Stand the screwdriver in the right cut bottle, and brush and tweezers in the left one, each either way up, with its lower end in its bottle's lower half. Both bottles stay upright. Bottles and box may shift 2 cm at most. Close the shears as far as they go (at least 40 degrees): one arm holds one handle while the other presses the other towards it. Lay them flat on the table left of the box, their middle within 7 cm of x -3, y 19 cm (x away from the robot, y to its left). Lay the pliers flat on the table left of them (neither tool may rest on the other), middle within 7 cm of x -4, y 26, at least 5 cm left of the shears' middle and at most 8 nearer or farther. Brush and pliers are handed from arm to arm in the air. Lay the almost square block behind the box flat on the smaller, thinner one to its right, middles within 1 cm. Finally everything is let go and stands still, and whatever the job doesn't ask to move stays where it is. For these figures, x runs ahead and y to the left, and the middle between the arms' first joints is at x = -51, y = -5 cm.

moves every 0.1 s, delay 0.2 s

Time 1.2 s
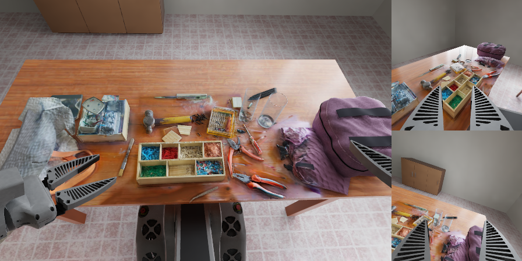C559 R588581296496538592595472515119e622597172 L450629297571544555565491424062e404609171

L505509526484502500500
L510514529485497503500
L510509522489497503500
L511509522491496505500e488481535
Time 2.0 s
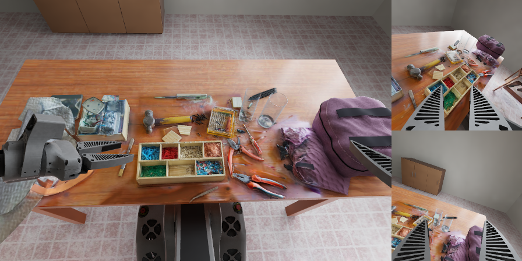C559 R588581296496538592595472515119e622597172 L459639313568563538567466435062e387595206

L511512527494495510500
L508513529495496512500e498460549
L508511533496497513500e505463554
L509505539498497512500
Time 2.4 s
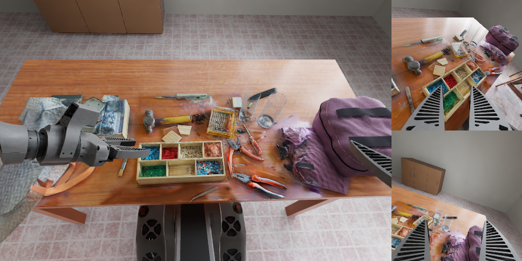C559 R588581296496538592595472515119e622597172 L467649319559575530574465442062e386587223

L506494531501498507500
L510496526501501507500e513481535
L515511523498502510500e521477546
L519504536499502511500
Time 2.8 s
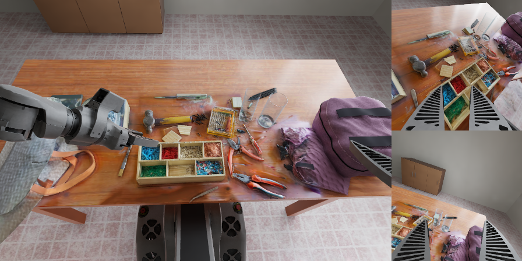C559 R588581296496538592595472515119e622597172 L470655328547584526579473445062e390577242

L513494529501501506500
L515496524501502506500
L516511523499503510500e535477539
L520509528499504511500
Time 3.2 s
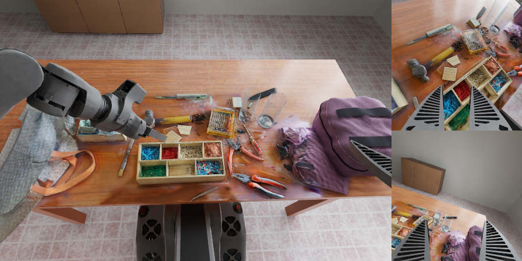C559 R588581296496538592595472515119e622597172 L475659337536590523581482444062e400570259

L520504536502504511500
L521512528500505512500
L521513524500505511500
L515503516501503506500
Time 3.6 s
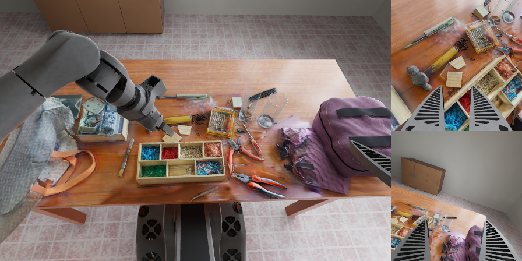C559 R588581296496538592595472515119e622597172 L481667348521596519580494440062e415564272

L510507508e518486508
L502516504e512489505
L504510509501500500500
L504508506
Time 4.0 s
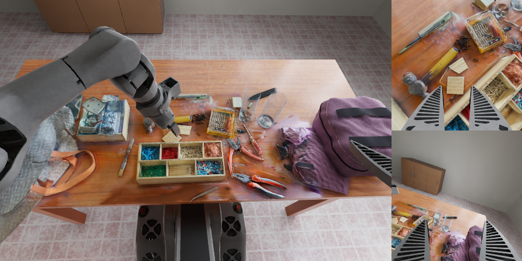C559 R588581296496538592595472515119e622597172 L484673351516597518578499437062e427559279

L503509504
L501509503
L501508501e507493502
L501506501e508490502
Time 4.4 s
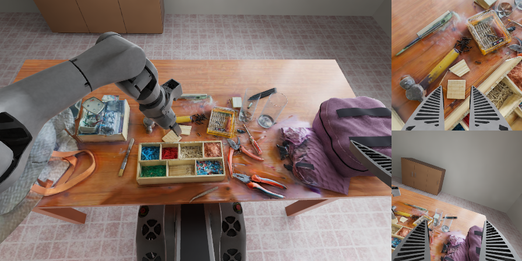C559 R588581296496538592595472515119e622597172 L485676353516597518578499437062e430558280

L503499507
L502501505
L502504502
L501504502e508495502
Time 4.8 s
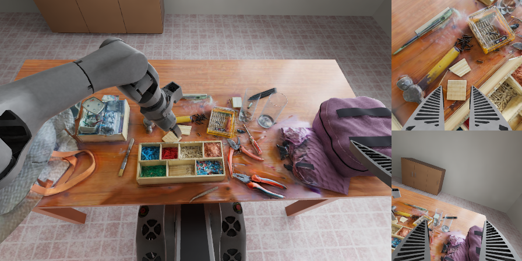C559 R588581296496538592595472515119e622597172 L485678353516597518578499437062e432556280

L500503501e506495502
L503496504
L503497502
L502499501
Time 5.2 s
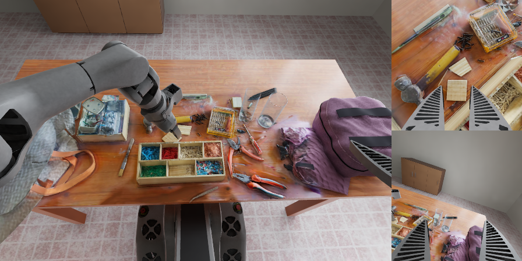C559 R588581296496538592595472515119e622597172 L484680353515597518578500437062e433556281

L502499500
hold
hold
hold
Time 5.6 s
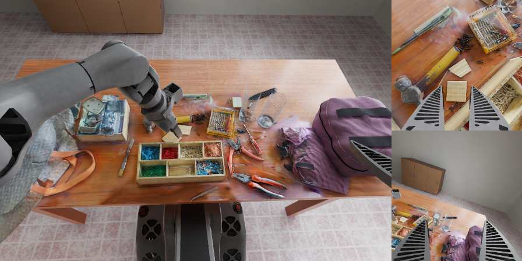C559 R588581296496538592595472515119e622597172 L485680353516597518578499437062e434556281

hold
L501508501500498501500
L501515501500497501500
L502517499500496500500
L501515499500496500500
L501512499
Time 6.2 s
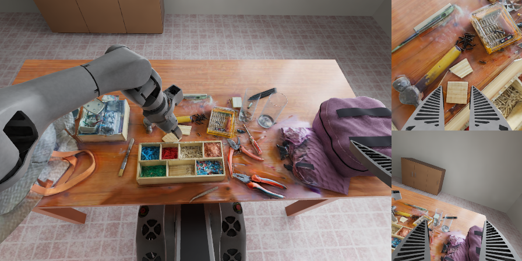C559 R588581296496538592595472515119e622597172 L485683354514597520580500440062e435558281

L501509499
L501507500
L500507500
L498506500e505497501
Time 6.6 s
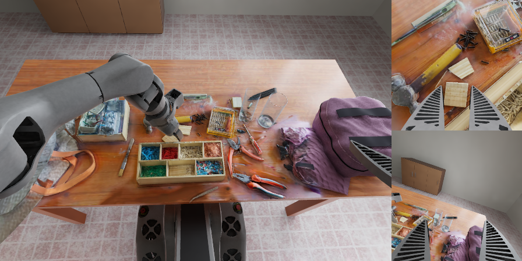C559 R588581296496538592595472515119e622597172 L486687353514597520581500442062e436560281

L498505500e505496501
L501499504
L501501501
L500503500
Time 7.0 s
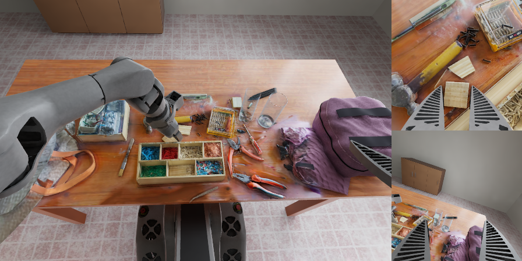C559 R588581296496538592595472515119e622597172 L485689353514597520581500442062e437560281

L500503500
L499504499
L498504499
L498504500
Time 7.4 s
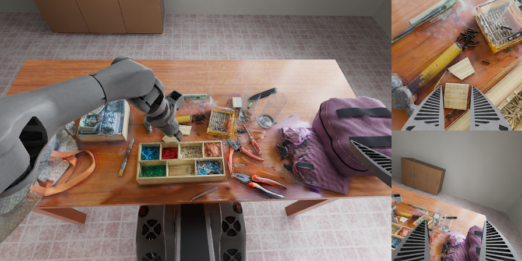C559 R588581296496538592595472515119e622597172 L486689354514597520581500442062e438560281

L498503500500499500494
L498502500500499500494
L499501500500500500488
L499501500500500501488
